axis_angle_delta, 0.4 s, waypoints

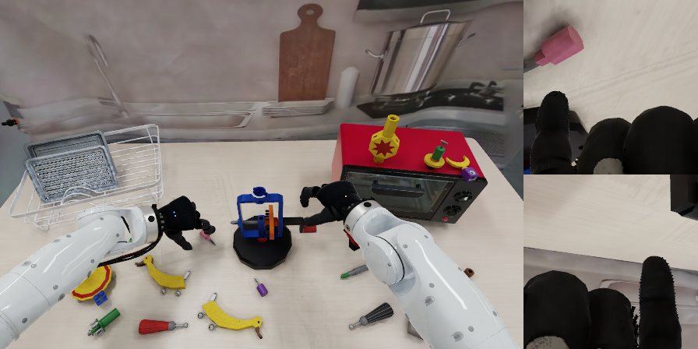R 499 -101 139, 6 70 -71, -100 4 -5, 31, tips -10 -134 194, -1 -177 190, -4 -127 90, 6 -125 86, 10 -127 69. L 493 180 52, -2 -5 -100, 75 -66 1, 41, tips -34 133 191, -27 180 185, -11 134 94, -1 132 79, 10 126 67. Camera 95 -10 697, 69 2 -72, 0 -100 -3

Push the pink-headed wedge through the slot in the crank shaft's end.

right rotation: -0.09 -0.49 -0.87 0.1; gripper: 3.3; thumb: 0.0 0.0 0.0; index: 0.0 0.0 0.0
left position: 2.8 -1.1 -1.1; rotation: 0.86 0.51 0.03 0.4; gripper: 3.9; thumb: 0.0 0.0 0.0; ring: 0.0 0.0 0.0
